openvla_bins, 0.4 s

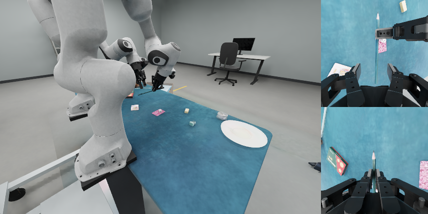R -45 -131 871, -39 57 72, 54 78 -33, 7. L -126 -152 853, 34 94 5, 53 -15 -84, 50. Camera 450, 0 -87 -49

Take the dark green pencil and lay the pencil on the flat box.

128 128 128 128 128 128 1 133 143 129 128 128 128 150
